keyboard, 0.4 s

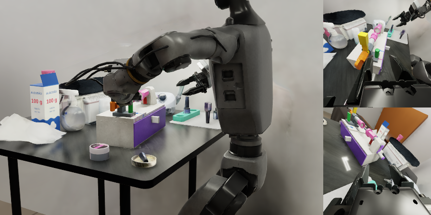R 75 213 1340, -91 30 -28, -40 -49 78, 47. L -86 193 1035, 12 36 92, 99 -8 -10, 35. Camera 340, 0 21 98, 100 -1 0

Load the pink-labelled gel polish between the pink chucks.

R> d55 f11 s4 k15 e22 j7 L> a35 r31 w15 e10 j5
